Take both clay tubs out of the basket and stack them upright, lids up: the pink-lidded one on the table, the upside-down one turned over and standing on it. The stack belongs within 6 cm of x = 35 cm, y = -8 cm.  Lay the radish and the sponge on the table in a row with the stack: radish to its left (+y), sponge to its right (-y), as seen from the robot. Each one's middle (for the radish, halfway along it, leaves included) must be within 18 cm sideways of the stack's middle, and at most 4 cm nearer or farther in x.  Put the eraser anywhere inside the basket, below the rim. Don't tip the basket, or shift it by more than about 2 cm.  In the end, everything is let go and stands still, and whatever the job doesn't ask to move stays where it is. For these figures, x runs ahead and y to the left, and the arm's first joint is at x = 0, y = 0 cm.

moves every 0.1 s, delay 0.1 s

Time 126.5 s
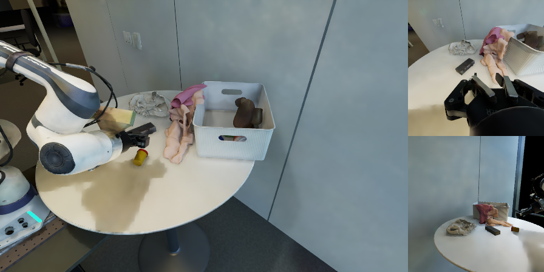C538 R444619408519552583596506474058e327531375

R545460517481507515500
R547472515483507513500
R545484511486506512500
R549494510486506511500
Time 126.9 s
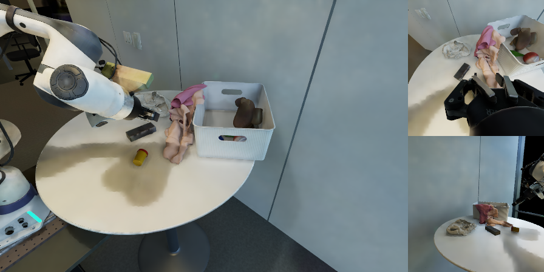C538 R454603414519569570593511464058e325531378

R554500510486506511500
R556503511487506511500
R559506513487506510500
R561509513487506510500
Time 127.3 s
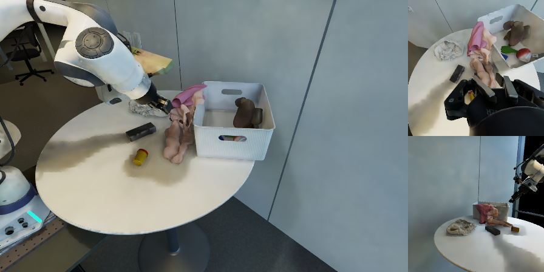C538 R465600417518579558588513454058e334531379

R563511513487507509500
R551511509491505507500
R551512509491505507500
R552512508490505508500
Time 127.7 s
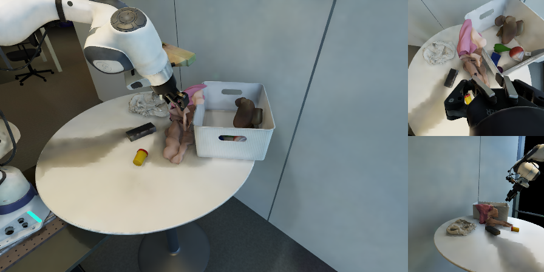C538 R478599421517586547583513446058e347532379

R557512510488506509500
R546512510491504508500
R547515510490504509500
R548516508488505510500
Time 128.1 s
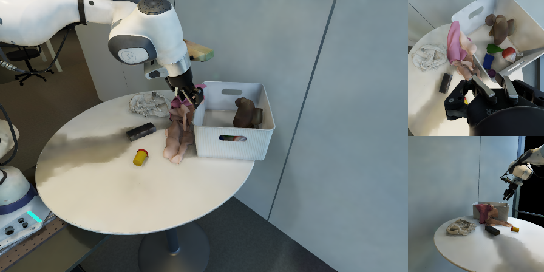C538 R489599424517591538578511439058e360536380

R551516508487506510500
R551525509485508511489
R549536507484509511489
R537548502483510511491
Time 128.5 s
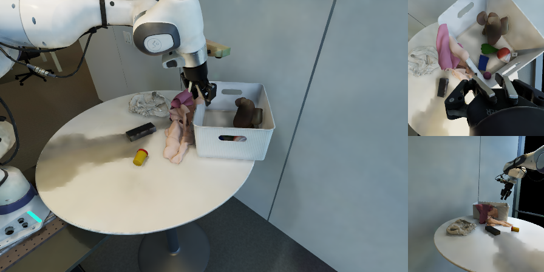C538 R500599427513596526573508432051e373543383

R527554498484509510500
R517552495486507509500
R511539493490505507500
R507532491491504506500
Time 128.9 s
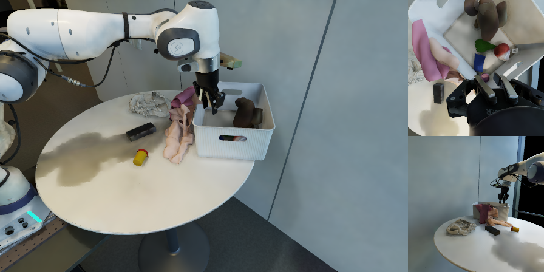C538 R506610429508599513566505425046e385552388

R504529490491503505500e514518516
R502529490491503505500e512517517
R501529493491502505500
R499528498493502506500
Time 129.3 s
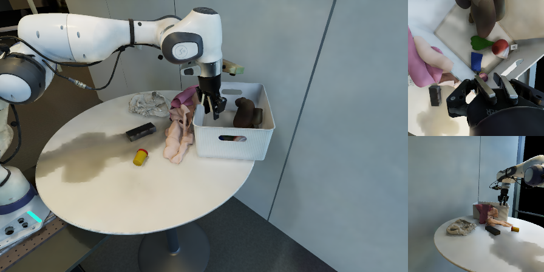C538 R508614427507599507563501422046e387555390

R500528498494501506500
R501527496494501505500
R501527494494501505500
R501525494494501505500
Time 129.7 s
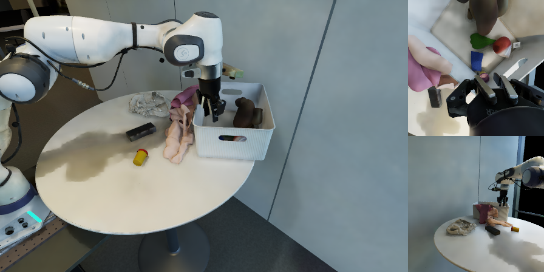C538 R507618428506600505561500421046e388556392

R501522494494501504500e509515514
R501519494494500504500e509514514
R500518496495499504500
R499517499496499504500
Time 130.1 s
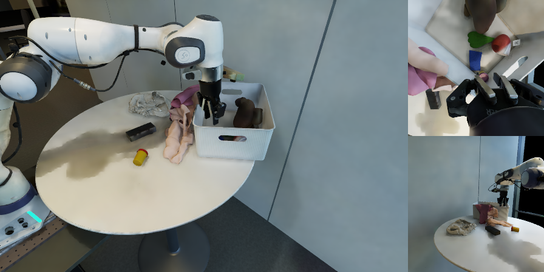C538 R507620427505600502559498419046e388557393

R500517499497498504500
R500517498498499504500
R500517498498499504500
R500517498498498504500
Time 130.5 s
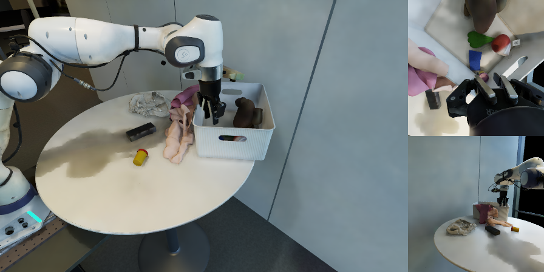C538 R507619427505600501559498419046e388557394

R499517499497498504500
R499517499497498504500
R499517499497498504500
R500517499497498504500
R500517498497498504500
R501515499498498503500
R501512499498498503500
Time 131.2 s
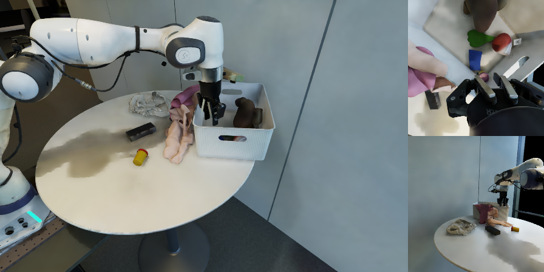C538 R507621427504600501559498419046e388558395

R500510499499498503500
R500509499499498503500
R500510499499498503500
R500510499498498503500
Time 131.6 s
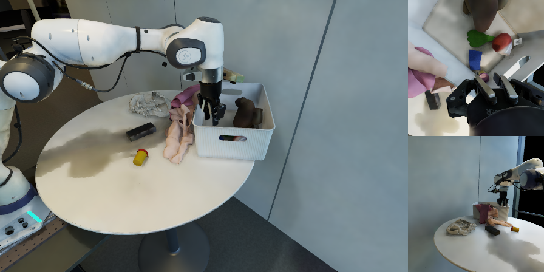C538 R507621427504600501559498419046e389558395

R500511499498498503500
R500511499498498503500
R500511499499498502500
R500510498499498502500
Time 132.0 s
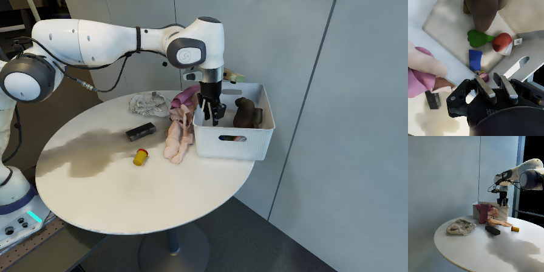C538 R507621427504600500559498419046e389559395

R500510498499498502500
R500510499499498502500
R500522498497497504500
R501535496496495505500
R500544495495495507500
R500548493494495507500
R500538493494495506500
R500532493494495505500
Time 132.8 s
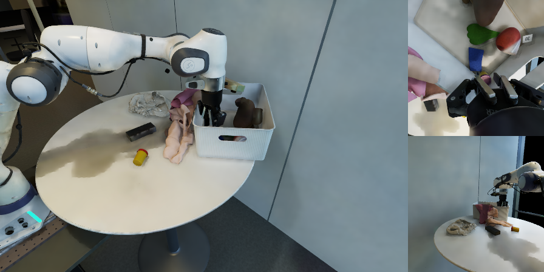C538 R507630427499600499560500420046e391561396

R499526493493495505500e509518515
R498524492493496504500e508517516
R498521495494496504500
R497519496494496505500
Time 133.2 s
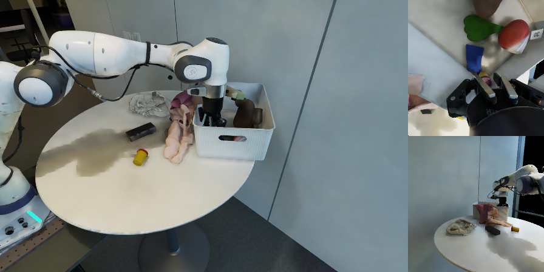C538 R506636425496600494560498420046e393564398

R495517495494496506500
R495516493494496506500
R497514494495496505500
R496512492494496506500
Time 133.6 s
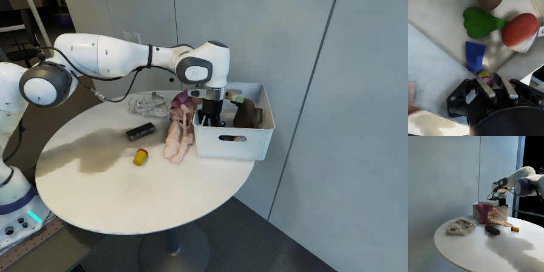C538 R505639425493599491561497421046e394567400

R495511491492496507500
R495510491492496506500e511524513
R498510492493496505500e509521512
R499510495495496503500
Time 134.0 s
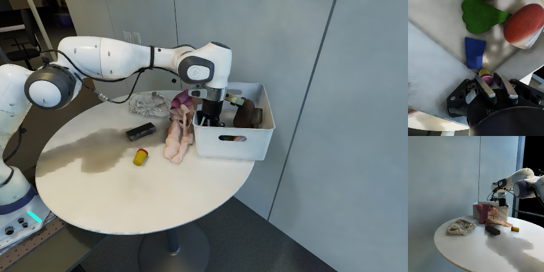C538 R503639423489599487561496421046e395569401

R500510498497496503500
R499509498498496503500
R499509498498497503460
R499509498498497503460
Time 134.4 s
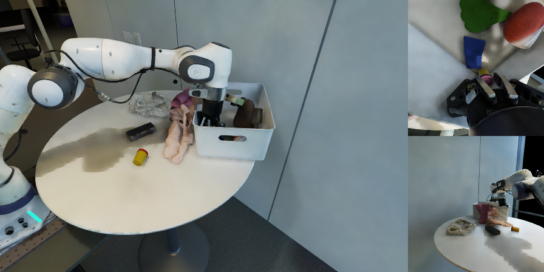C538 R504640422489598485561495421045e396571403

R498509498498497503460
R497511498498497503465
R497513496498497504476
R497513495498497504486
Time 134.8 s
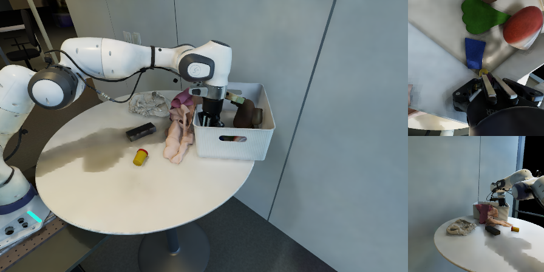C538 R504639423489598485561495421009e396571403

R497513496498497504500
R498513496498497503500
R498513496498497503500
R498513496498497503500
R498513496498497503500
R498513496498497503500
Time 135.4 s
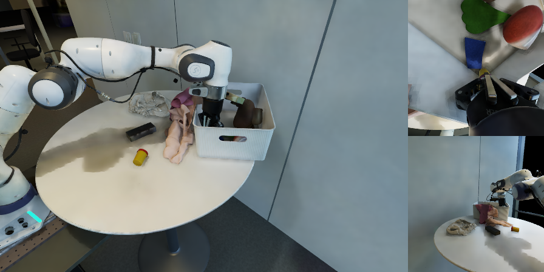C538 R504639423489598485561494421000e396571403

R498513496498497503500
R498513497499498503500
R497513497499498503500
R497513497499499503500
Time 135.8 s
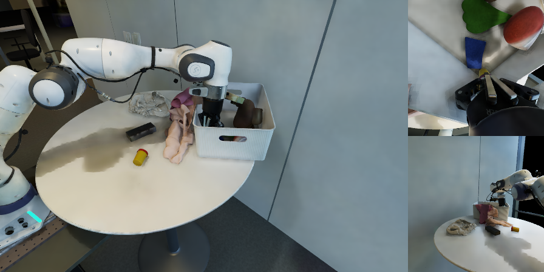C538 R504639423489598484563494422000e396571403

R497513497499499503500
R497513497499499503500
R497513497499499503500
R497513497499499503500
R497513497499499503500
R497513497499499503500
R500510498500499503540
R502507500502498502540
R505505501503498502540
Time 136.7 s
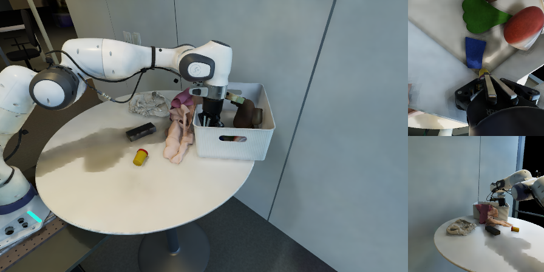C538 R504639423489598484563495422007e396572403

R507502502504498502535
R506502501503498501525
R505501501503498501516e506510499
R503500501502498501506
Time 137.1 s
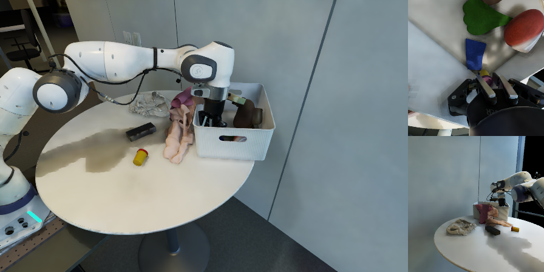C538 R505639423488598486564497423043e398574403

R501499501
hold
hold
hold
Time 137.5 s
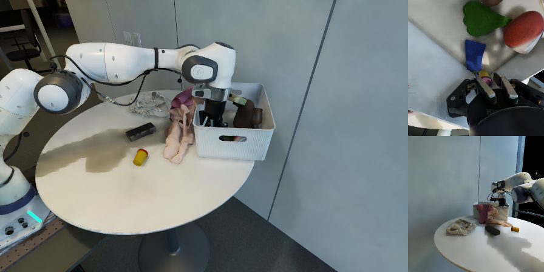C538 R506639423488599488564498423046e398575402

hold
hold
hold
hold
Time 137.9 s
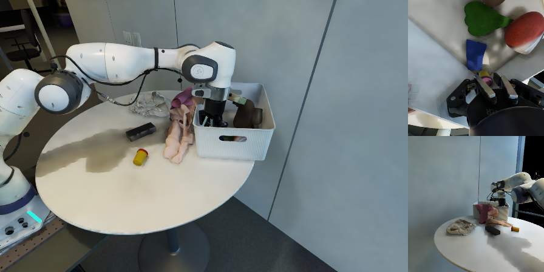C538 R505639424488598488565498424046e398575403

hold
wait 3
R500503499500501499500
R500506498499502498500
R500507498
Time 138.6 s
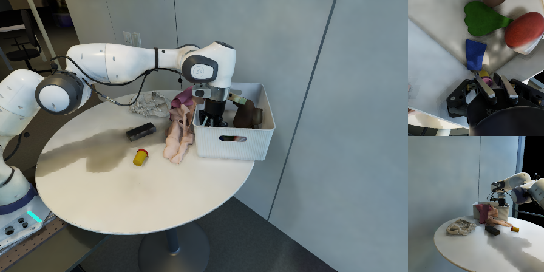C538 R506639424488598487565498424046e399576403

R498509498
R497508497498502498500
R494505496497502500500
R492502494496502501500
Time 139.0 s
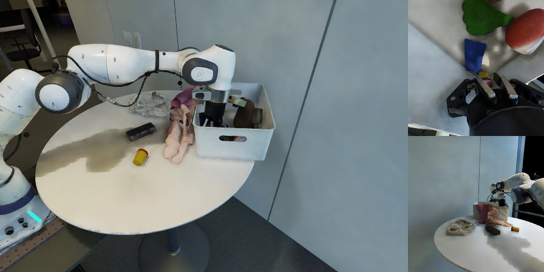C538 R506642423488598486565497424046e398576403

R493499495496502501500
R493499494497502500500
R495499495497502500500e494494506
R496499495497502500500e494494506
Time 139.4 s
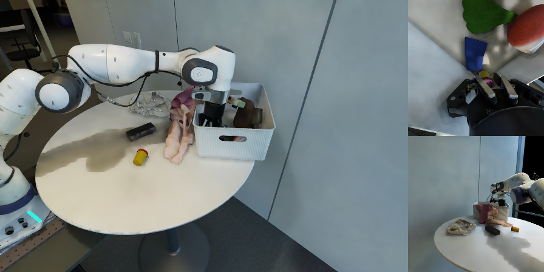C538 R505642422487598485565497424046e398576404

R495500498
R496501499
R496502499
R497503498
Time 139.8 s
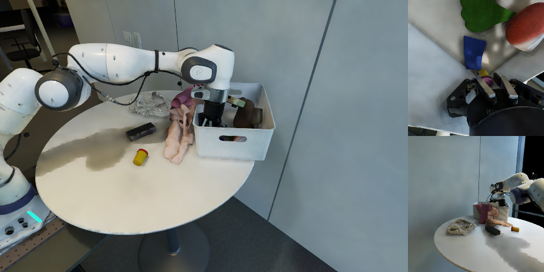C538 R504641422487598483564495423046e397576405

R497502498
R496502499
R496502499
R496502499
R496502499
R496502500
R497502500
R497500500
R498499500
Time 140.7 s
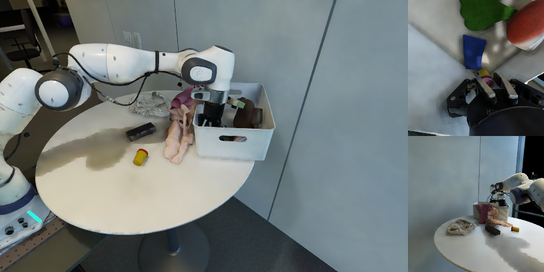C538 R504642421486597482564495423046e397576405

hold
R498499501
R498499501
R498499501
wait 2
R499498500
R500498500
hold
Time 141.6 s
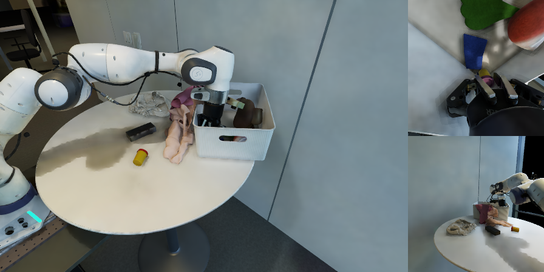C538 R503642421486597482564495423046e397575405

hold
hold
hold
R501500501500500499460
R501500501500500499460
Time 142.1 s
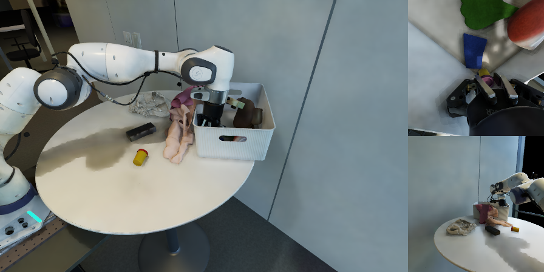C538 R503642421486597483564495423045e397575405

R501500501500500499460
R501500500500500499460
R501500500500500500460
hold
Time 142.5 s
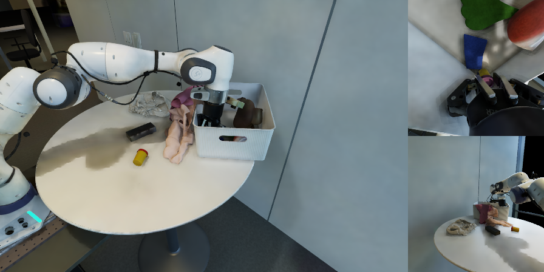C538 R503642422486598483564495423044e397574405

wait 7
R504487502502500498490
R507475505505500495490
R509455508509500492490
R510438510512500490490
R507426507511498488490
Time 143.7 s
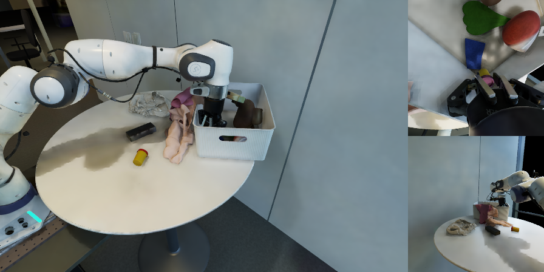C538 R506636423491599487564495423044e395572404

R504421505509495486490
R501422503506492485490
R497425502504490485490
R486437500501489488490
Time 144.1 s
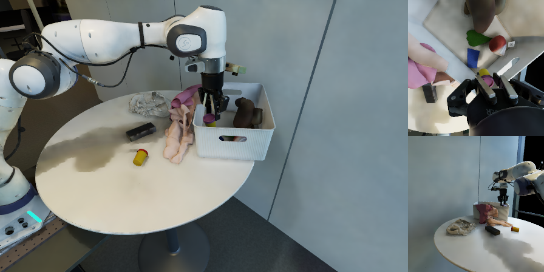C538 R509611426506600496565493424044e389562401

R476447499498488490490
R463468499496489496490
R453484500496490500490
R452496500496491502490
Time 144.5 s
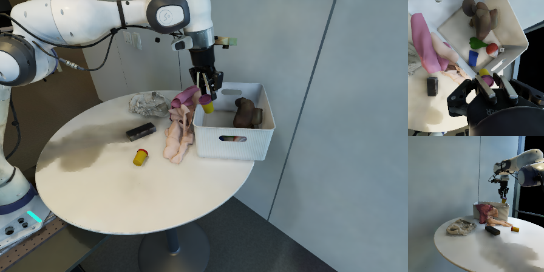C538 R503594427515599497570487430044e379551399

R450503499495491504490
R449506498495491504490
R447506498495491505490
R458504497497492504490
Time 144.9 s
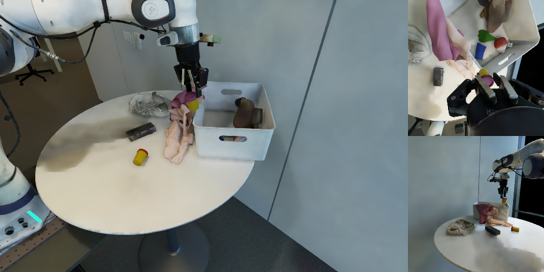C538 R490593428511599494575488435044e370544397

R456504497497492504490
R453504497496492504490
R447505498495492505490
R457503499496493503490
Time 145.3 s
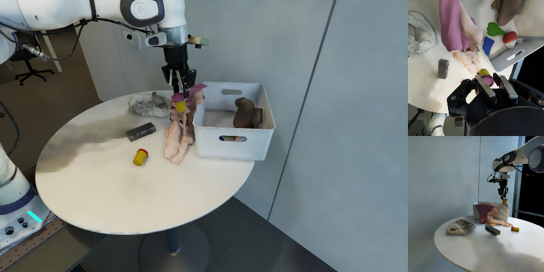C538 R479595429507599492579490439044e362539394

R455504499496493503490
R453506498496494503490
R448508498496494504490
R459506497496496502490
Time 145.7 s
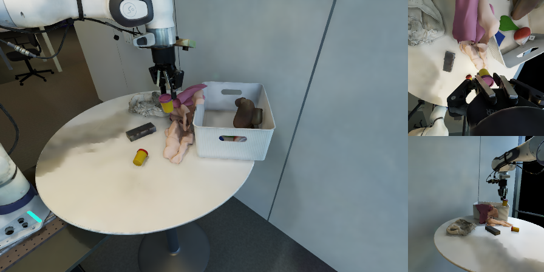C538 R467597431503599489583492445044e356536390

R458507497496496502490
R457509497496495501490
R452512498496494502490
R462508497497496500490
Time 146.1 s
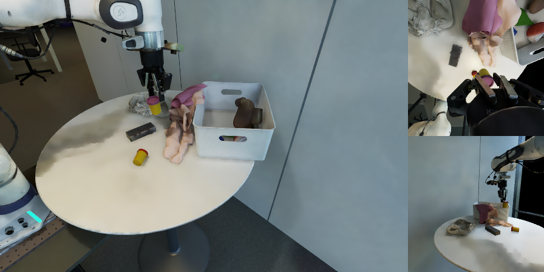C538 R456600432499599487586494450044e350533385

R462510497497496500490
R461512497497495499490
R457516498497494499490
R467512498498496498490
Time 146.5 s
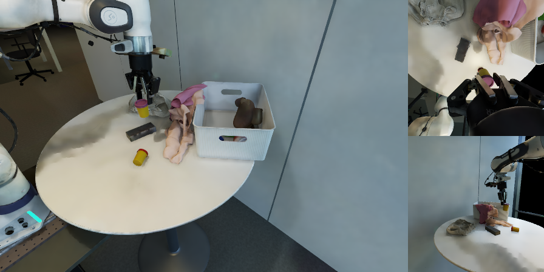C538 R444603432496599484589496454044e344532381

R467514499498496497490
R467516499498495497490
R463520500498494497490
R472515500499495496490
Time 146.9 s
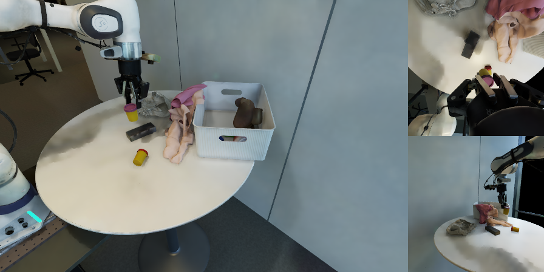C538 R433608433495598482591497458044e339531376

R471516500499495496490
R469517500499495496490
R464520500499494496490
R473515500500495496490
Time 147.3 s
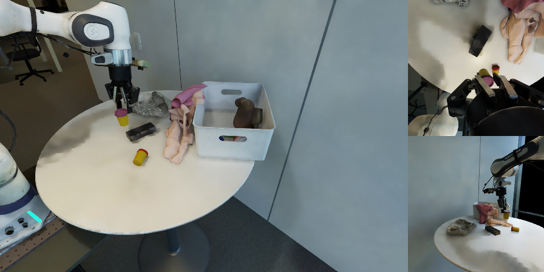C538 R423614434495598480593497463044e335531371

R472515500500495496490
R470516500500495496490e476502484
R466519501499494496490e474502485
R474515500500496496490
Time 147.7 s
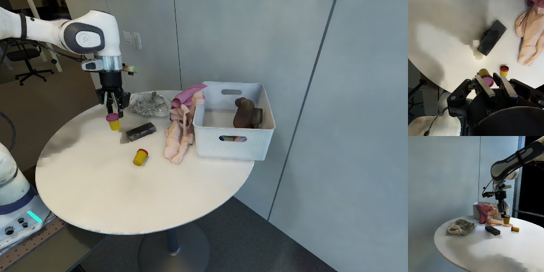C538 R413620435495598478595497468044e331531368

R477521500500497496490
R481527499501498497490
R482531499501498497490
R488532499502498497490e486501503
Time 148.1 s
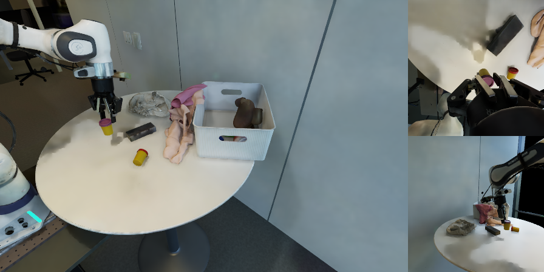C538 R404627435497597476596496472044e327531366

R494528500502499497490e487500507
R500523500502500497490
R503518500
R504515501
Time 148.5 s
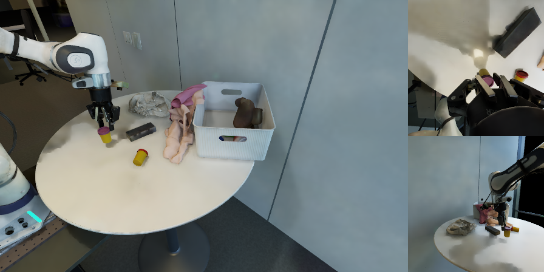C538 R401636435499597476596495473044e325531367

R505513502
R505510503
R506509504e496499512
R506509504e495499514
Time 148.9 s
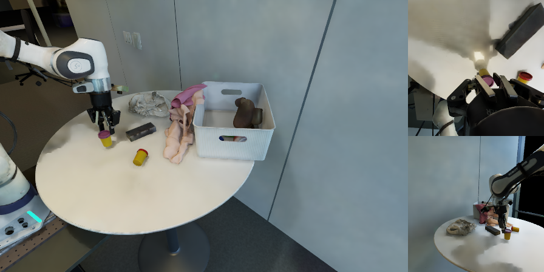C538 R400640434499597476596494473044e324531368

R506510504
R506510503
R506507503
R506504504
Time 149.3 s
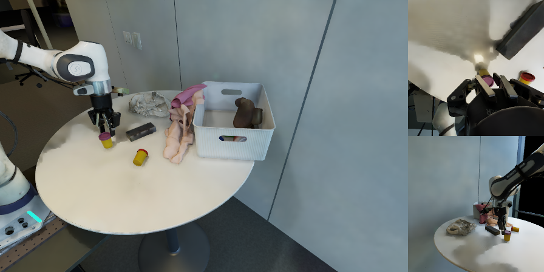C538 R400642434499597476596494471044e323531370

R506502504502498500490
R506501504502498500490
R506501504502498500490
R506501504502497500490
R506501504502497500490
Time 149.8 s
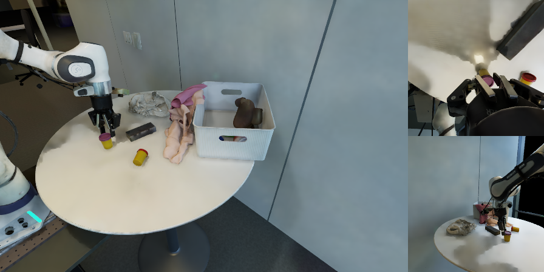C538 R400643434499597476596494471044e324531371

R505501503
R504500503
R504500503
R504500502
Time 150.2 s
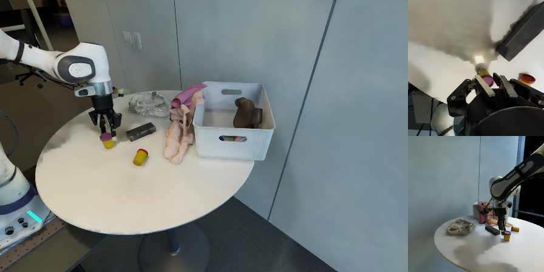C538 R401643435499597477596494472044e324531371

R503500502
R503500502
R502500502
R502500502
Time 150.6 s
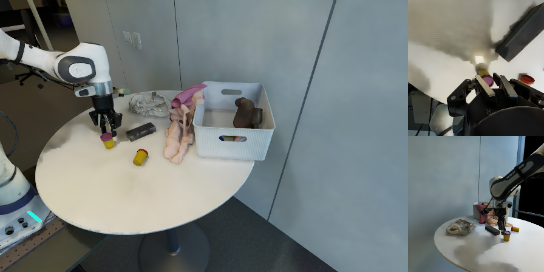C538 R402643435500597478596494473044e324531371

hold
hold
hold
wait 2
R501499501500500500522
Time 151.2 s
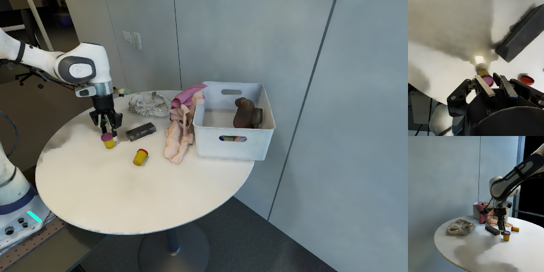C538 R402643435500598478596494474044e324531371

R500499500500500500522
R500499500500500500522
R499499499500500500515
R499500499500500500506
